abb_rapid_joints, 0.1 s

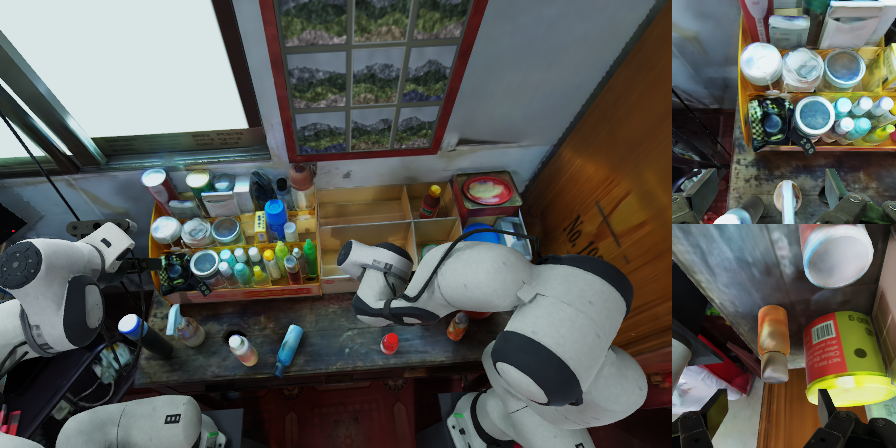R joints -71 -5 112 -144 -24 102 -23, 278 -301 163, -17 -74 -66, 97 -23 1, 77. L joints 5 -64 5 -163 1 124 7, 343 442 387, 45 -1 -89, 1 -100 1, 88. Camera -93 -8 1179, 55 -2 -83, -7 -100 -2
T_ROB_R: MoveAbsJ [-71.4,-4.6,112.2,-143.6,-24.2,101.7,-23.0], vmax, fine, tool0;
T_ROB_R: g_MoveTo 77.0;
T_ROB_L: MoveAbsJ [4.8,-64.4,5.1,-162.9,1.1,124.3,7.1], vmax, fine, tool0;
T_ROB_L: g_MoveTo 87.8;

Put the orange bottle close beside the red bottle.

T_ROB_R: MoveAbsJ [-78.6,22.2,112.0,-151.0,-38.9,99.5,-12.8], vmax, fine, tool0;
T_ROB_R: g_MoveTo 76.8;
